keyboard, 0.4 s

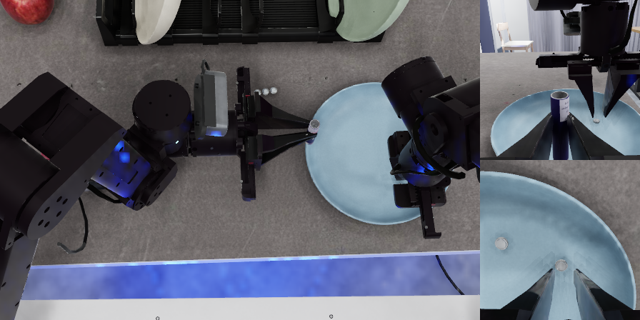R 228 816 224, 0 100 -1, 5 -1 -100, 17. L 98 756 276, 100 0 4, 4 0 -100, 12. Camera 845, 2 95 30, 100 -2 0

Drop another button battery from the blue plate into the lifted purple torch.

R> d1 f11 w2 L> x12
